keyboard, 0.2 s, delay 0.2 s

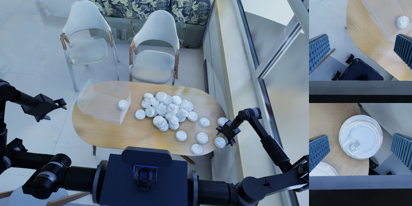R 507 1250 504, 0 100 0, 57 0 -82, 81. L -478 869 487, 4 95 31, 81 -21 54, 84. Camera 1296, 2 84 54, 100 -3 0

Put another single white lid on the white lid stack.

R> a3 f16 s4 e6 z2
